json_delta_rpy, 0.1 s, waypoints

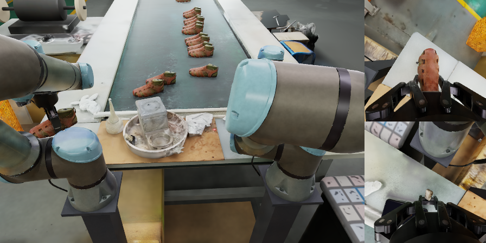R 209 -251 55, 1 1 -100, -50 87 0, 36. L 247 495 84, 10 8 -99, 84 53 13, 60. Camera -535 59 690, 79 -4 -62, -5 -100 0

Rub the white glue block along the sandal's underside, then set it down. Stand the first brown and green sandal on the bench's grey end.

{"right": {"position": {"x": -2.7, "y": -3.0, "z": -24.0}, "rotation": {"roll": 0.0, "pitch": 0.2, "yaw": 0.0}, "grip": 0.00}, "left": {"position": {"x": -4.7, "y": 2.5, "z": -47.5}, "rotation": {"roll": 0.4, "pitch": 0.2, "yaw": 0.3}, "grip": 0.21}}
